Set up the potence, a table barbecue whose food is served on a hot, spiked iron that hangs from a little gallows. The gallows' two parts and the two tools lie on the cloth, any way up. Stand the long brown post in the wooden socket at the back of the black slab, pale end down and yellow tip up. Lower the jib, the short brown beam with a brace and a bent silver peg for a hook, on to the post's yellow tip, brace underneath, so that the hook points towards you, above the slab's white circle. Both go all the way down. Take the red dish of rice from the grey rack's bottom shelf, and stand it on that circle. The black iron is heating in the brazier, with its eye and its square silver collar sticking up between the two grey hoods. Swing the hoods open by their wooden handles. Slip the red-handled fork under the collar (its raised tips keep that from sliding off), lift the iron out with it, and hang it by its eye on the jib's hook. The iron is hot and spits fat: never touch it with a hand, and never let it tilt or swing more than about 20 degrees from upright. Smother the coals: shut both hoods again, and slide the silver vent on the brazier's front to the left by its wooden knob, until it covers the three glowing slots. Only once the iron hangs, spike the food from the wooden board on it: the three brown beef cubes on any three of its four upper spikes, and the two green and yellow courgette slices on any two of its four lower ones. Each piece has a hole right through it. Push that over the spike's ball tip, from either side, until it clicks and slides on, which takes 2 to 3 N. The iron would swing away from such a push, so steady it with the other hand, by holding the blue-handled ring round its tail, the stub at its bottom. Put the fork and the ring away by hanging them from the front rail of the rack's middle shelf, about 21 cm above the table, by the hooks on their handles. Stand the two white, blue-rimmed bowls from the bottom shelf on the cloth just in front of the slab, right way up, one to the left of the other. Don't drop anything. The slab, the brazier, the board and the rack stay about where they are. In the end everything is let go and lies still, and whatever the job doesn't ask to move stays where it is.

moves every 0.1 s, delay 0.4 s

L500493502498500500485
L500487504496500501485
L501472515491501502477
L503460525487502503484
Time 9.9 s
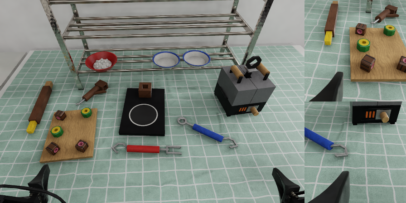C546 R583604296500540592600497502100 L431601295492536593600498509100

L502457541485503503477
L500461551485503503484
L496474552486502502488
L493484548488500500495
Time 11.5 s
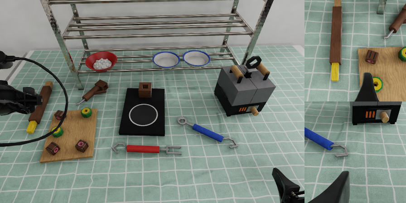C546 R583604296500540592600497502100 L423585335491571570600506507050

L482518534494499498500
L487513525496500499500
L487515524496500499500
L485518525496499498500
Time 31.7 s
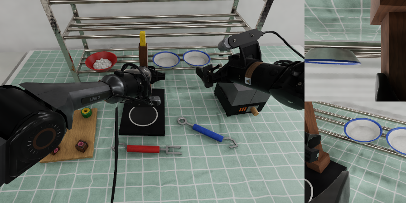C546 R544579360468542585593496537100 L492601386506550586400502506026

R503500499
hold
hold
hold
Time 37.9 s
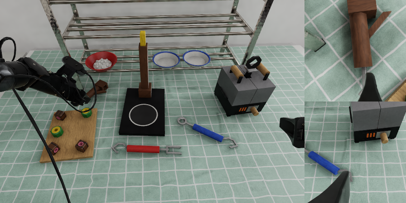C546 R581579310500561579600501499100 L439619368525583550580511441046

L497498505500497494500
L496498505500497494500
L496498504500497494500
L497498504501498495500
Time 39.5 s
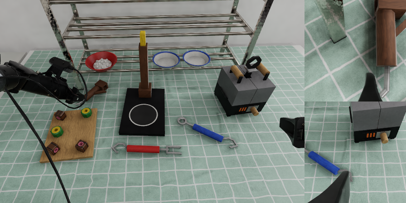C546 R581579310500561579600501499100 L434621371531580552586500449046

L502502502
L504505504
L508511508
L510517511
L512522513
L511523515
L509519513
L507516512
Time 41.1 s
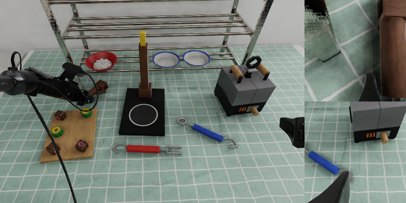C546 R581579310500561579600501499100 L439630378532580551586499449046

L501501500500500501468
L500501500500500501477
L500501499499500500477
L499501499499500500477
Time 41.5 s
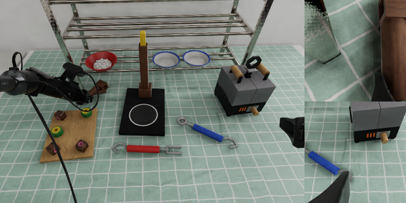C546 R581579310500561579600501499100 L439631378531580552586500449024

L499496499
L499492499
L500482498
L501472498
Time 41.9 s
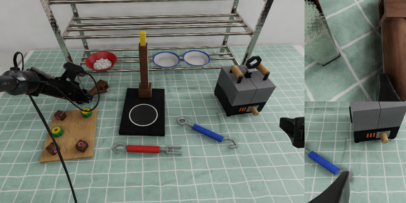C546 R581579310500561579600501499100 L439631379531580552586500449024

L507468496500502500490
L512468494
L520476490499504500490
L526483487498505500490
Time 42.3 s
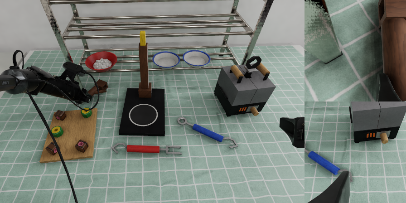C546 R581579310500561579600501499100 L439628378530581551586500449024

L529488484498505501490
L529490482498505501490
L532490478497505501490
L534489476497505501490
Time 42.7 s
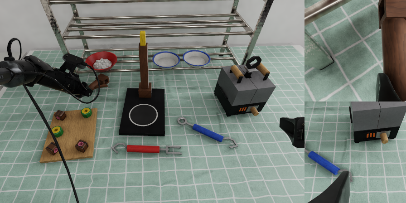C546 R581579310500561579600501499100 L444621376531581549584500446024

L525490481498504501490
L525491479498504501490
L527490476497504501490
L529490472497505502490
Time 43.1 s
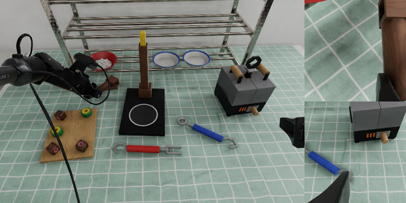C546 R581579310500561579600501499100 L454618370533583545581500441024

L533489470497506502490
L534490469497506502490
L534490469497505502490
L523493478498503502490
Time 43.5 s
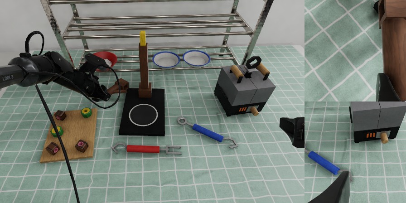C546 R581579310500561579600501499100 L463615364534585542578500437024

L524493481499503502490
L529493482499503502490
L533492481499503502490
L538492489
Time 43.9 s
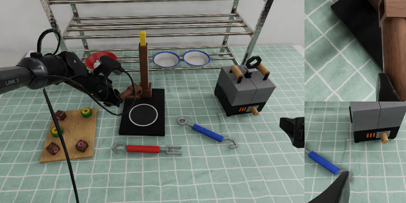C546 R581579310500561579600501499100 L474613355534586537573500432024

L540492499500500501490
L538493507501498501490
L537499513501496501490
L536503517501496500490
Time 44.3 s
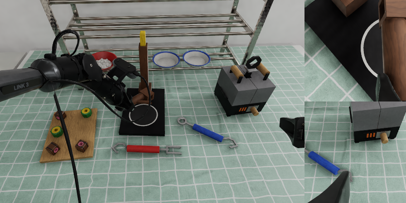C546 R581579310500561579600501499100 L484612350533588534571501429024

L536504521502495499490
L524502515501496500490
L523503516502496499490
L526505519502495498490
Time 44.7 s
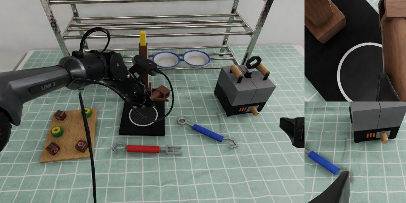C546 R581579310500561579600501499100 L498611354532587537572503431024

L532507523503494498490
L524505516502496498490
L524506516502495498490
L527508518502494497490
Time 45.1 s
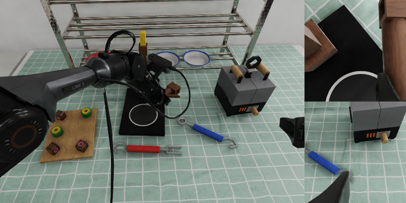C546 R581579310500561579600501499100 L507613359531587539575503434024

L531510521503493496490
L523508514502495497490
L520507511502496498490
L518505510503496498490
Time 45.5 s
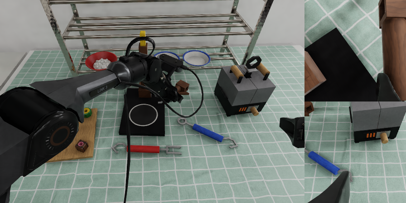C546 R581579310500561579600501499100 L516617365530585543579503439024

L518504510503496497490
L517503508502497497490
L514501508502497497490
L511499507502498498490
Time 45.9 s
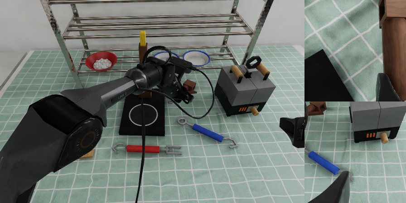C546 R581579310500561579600501499100 L524622369530584546582502443024

L506498505
L505498504502499499490
L506498503
L507499504502498498490
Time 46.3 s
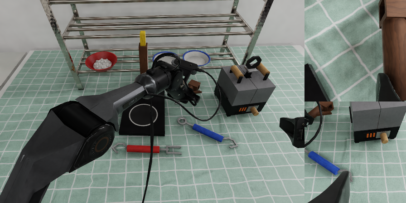C546 R581579310500561579600501499100 L530624371531582548584500445024

L509499504502498498490
L507498504502498498490
L505496503
L502494503
